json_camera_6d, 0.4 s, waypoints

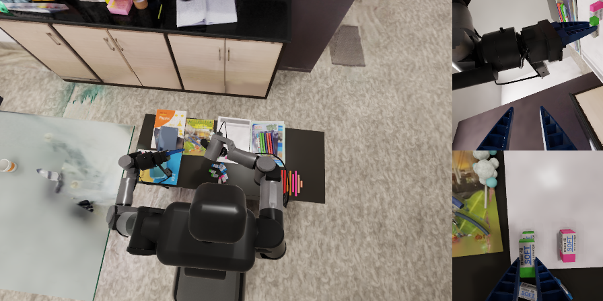R -53 19 1253, 0 10 99, 99 13 -1, 16. L -235 -3 1095, 96 -27 8, -11 -8 99, 29. Camera 1266, 1 -30 -95
{"right": {"position": [-0.053, 0.019, 1.253], "rotation": [0.126, -0.987, 0.103, 0.992, 0.126, -0.009], "gripper": 0.016}, "left": {"position": [-0.235, -0.003, 1.095], "rotation": [0.256, 0.961, 0.105, -0.107, -0.079, 0.991], "gripper": 0.029}}

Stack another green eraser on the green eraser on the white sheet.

{"right": {"position": [-0.052, 0.029, 1.280], "rotation": [0.125, -0.988, 0.094, 0.992, 0.124, -0.012], "gripper": 0.009}, "left": {"position": [-0.235, -0.003, 1.095], "rotation": [0.257, 0.961, 0.105, -0.108, -0.079, 0.991], "gripper": 0.030}}
